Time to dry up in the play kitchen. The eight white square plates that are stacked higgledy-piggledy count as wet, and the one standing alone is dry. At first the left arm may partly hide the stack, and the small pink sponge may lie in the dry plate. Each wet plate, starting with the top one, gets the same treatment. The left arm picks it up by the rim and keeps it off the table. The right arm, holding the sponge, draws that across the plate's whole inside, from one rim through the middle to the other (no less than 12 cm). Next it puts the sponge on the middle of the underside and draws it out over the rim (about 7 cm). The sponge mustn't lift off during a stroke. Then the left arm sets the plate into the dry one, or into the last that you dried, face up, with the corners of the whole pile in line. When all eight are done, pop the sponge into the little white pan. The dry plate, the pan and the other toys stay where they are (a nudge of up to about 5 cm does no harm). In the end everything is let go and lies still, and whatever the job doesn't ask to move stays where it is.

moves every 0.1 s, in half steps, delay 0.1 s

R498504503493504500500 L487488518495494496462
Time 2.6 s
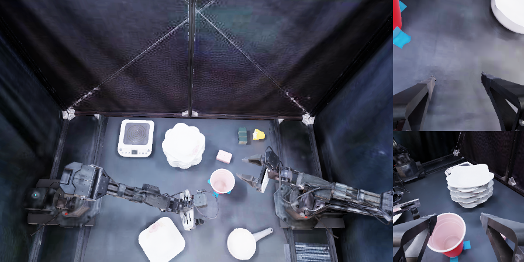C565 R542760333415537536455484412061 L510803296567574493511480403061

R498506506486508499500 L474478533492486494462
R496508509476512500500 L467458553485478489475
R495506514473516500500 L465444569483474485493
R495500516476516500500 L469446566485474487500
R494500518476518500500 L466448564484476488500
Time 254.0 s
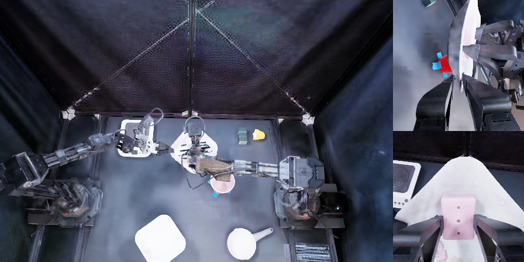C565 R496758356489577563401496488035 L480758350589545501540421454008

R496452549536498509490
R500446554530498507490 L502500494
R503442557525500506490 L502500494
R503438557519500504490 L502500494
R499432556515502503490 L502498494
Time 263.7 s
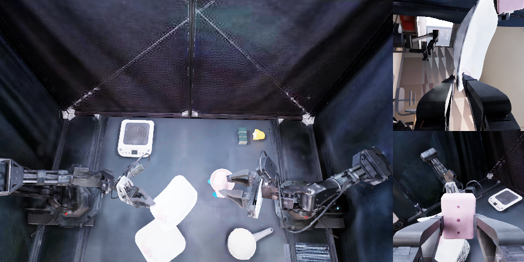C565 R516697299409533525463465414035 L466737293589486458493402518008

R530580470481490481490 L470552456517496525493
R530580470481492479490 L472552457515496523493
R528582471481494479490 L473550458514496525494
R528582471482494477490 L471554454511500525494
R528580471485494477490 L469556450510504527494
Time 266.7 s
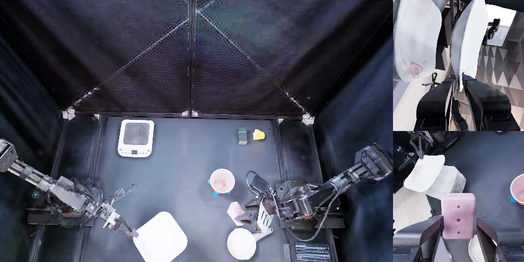C565 R531734285428570503454456423035 L450761273585528455530405497008

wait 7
L500514500504500508494
L501532498509500514494
L500548500515500521494
L498552499515500521494
L497546498511500518494
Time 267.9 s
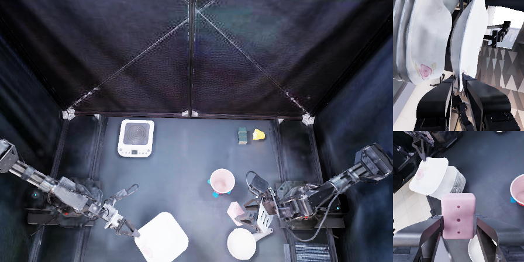C565 R531735285428570503454456423035 L451766273583537458538408492008

L498536496506502512494
L496532495504502508494
L497528498504502505494
L496526499
L493526500
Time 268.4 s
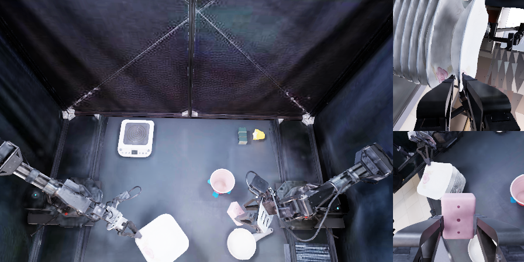C565 R531735285428570503454456423035 L451772273580545459544411488008

L492528501
L490528503
L489528502
L489526502
L490520503
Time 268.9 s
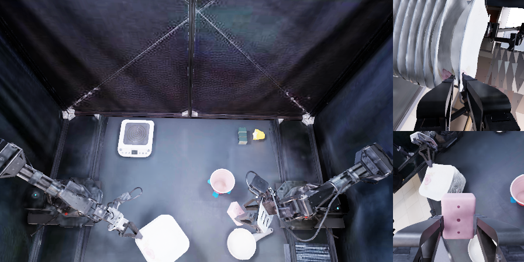C565 R531735285428570503454456423035 L451775273580544459544411488008

L489518502
L490514503
L489514505
L490514503
L489514505
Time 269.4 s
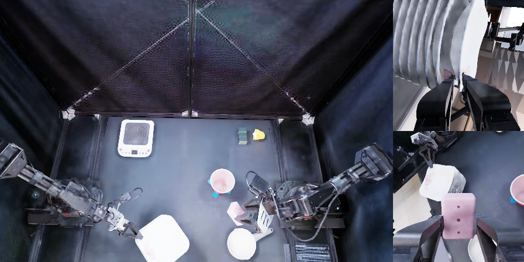C565 R531735285428570503454456423035 L451776272580545459544411488008

L492510501
L494506501
L497506500
L497506500
L497504500
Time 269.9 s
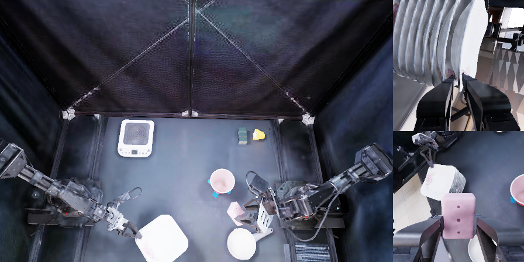C565 R531735285428570503454456423035 L450777273579545459544411488008

L497504500
hold
hold
hold
R506524492497500493490 L500500500502500501514
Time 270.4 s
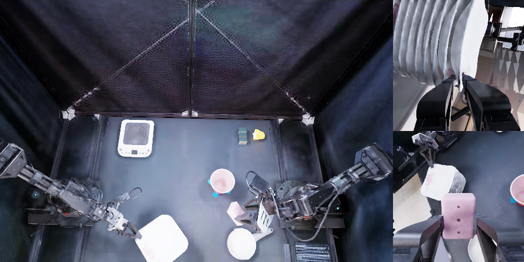C565 R531735285428570503454456423035 L450777273579545459544411488008

R513544485495498486490 L501498498502500501508
R519568477495498479490 L497496500500500500505
R521578471495498476490 L494494498
R524580468495498476490 L491494499
R525580466494498474490 L484496501
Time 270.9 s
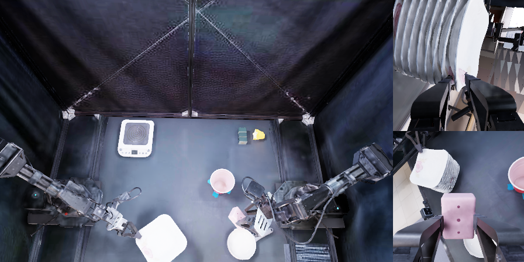C565 R534745282437578501449460424035 L449777273579546459545412487016

R524580468494500474490 L480498503
R525582469496500472490 L479496502
R519558477497500480490 L484498501
R520556475500500480490 L486490502498498496500
R523566472500500476490 L483486503496498495500
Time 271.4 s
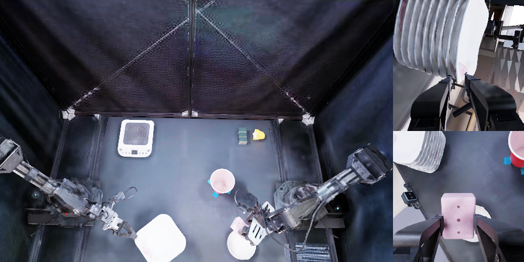C565 R538761277452588499443468425035 L445777274579546459544411486015

R527578470500502470490 L477482501493500493500
R520552480500502480490 L486488502494498495500
R520552480502502480490 L490476503494498491500
R523562475503502475490 L493458503492498484500
R527572473503504472490 L490452503489500482500
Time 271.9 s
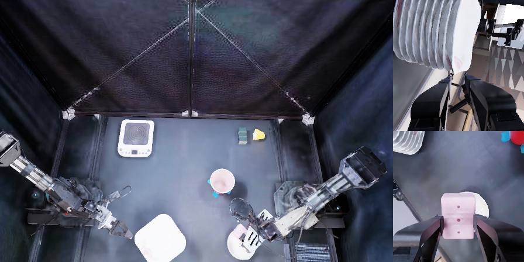C565 R542774272468595500437479425035 L442773274582540458539408489015

R530574472504504471490 L498440503488500479535
R527576473504504471490 L505432504488498476535
R524566478503504475490 L508436503491498479523
R519564481503504482490 L509436501490500480505
R513568485501504488490 L512434501491500481500
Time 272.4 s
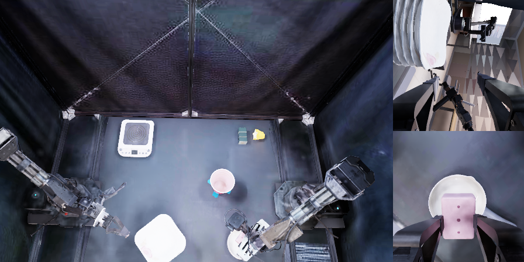C565 R547790268489599505432496427035 L441761274586524455525403497050

R513568489500502493490 L513448502496498485500
R507564493 L510468503497498490500
R508550496 L509478501497498493500
R508540496 L509482501
R507526497 L509484504
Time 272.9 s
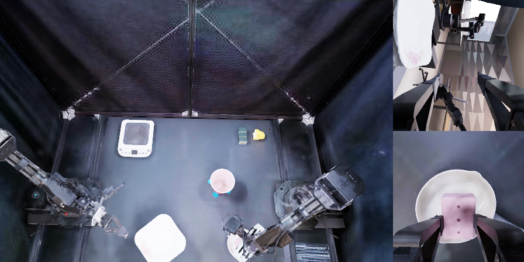C565 R548804266493600505431499427035 L442756274587517453519402500050

R505518496 L509486504
R506508499 L508488503
R507504497 L504492501
R507502500500500500520
R507500500500500500520
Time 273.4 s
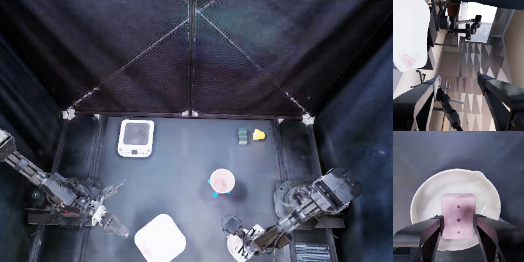C565 R548807266493600505431499427036 L443754274588515454517402501050

R506500499500500500516
R506500499
R506498499
hold
hold
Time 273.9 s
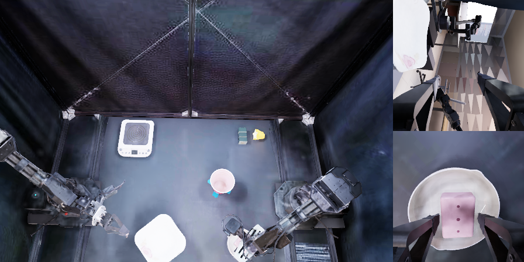C565 R548807266493600505432499427053 L443754274588515454517402501050

hold
R500496497
R498484499
R500474500
R497448498
R494426495
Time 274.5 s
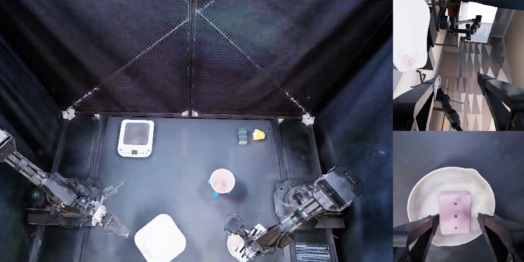C565 R549805266494600506431500428053 L443754274588515454518402501050

R492442494
R494444495
R494442495
R494438495
R494446495
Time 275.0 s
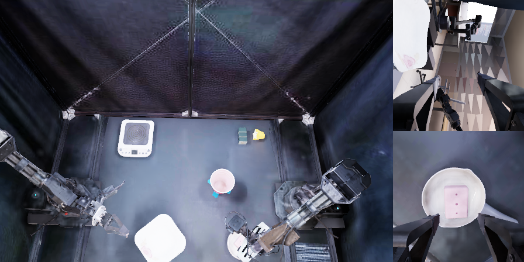C565 R549792266494600506431500428053 L443754274588515454518402501050

R494462495
R494468495
R494472495
R494472495
R494476495
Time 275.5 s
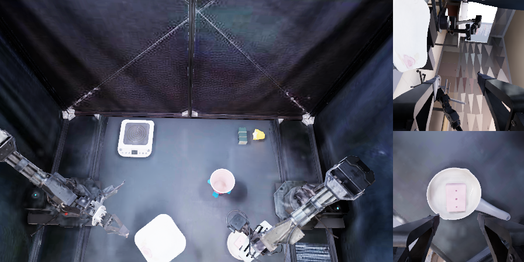C565 R550785266494600506431500428053 L443754274588515454518402501050

R494476495
R494476495
R492476494
R492482494
R492488494
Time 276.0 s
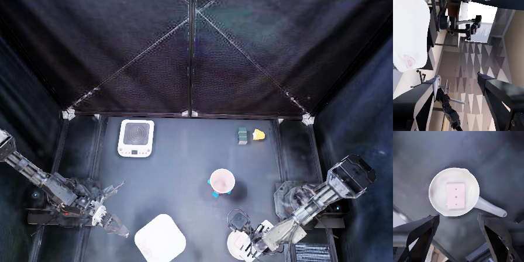C565 R550781267494600506431500428053 L443754274588515454518402501050

R494492495
R494494495
R492494494
R492494494
R492496497
hold
